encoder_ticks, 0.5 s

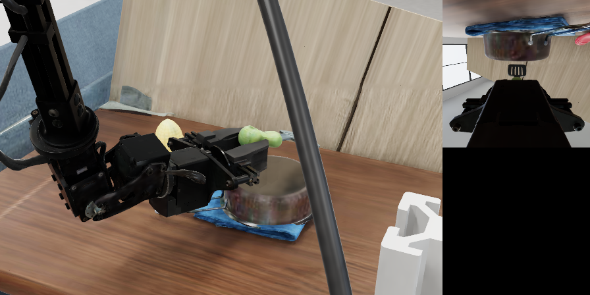R joints 16 24 44 49 -71 164, 366 -13 76, 86 -50 -8, 50 87 -1, 22. Camera -159 -219 377, 81 36 -47, 41 -91 0
2230,2317,2551,2605,1239,3912,22

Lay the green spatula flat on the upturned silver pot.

2229,2335,2532,2605,1247,3930,0
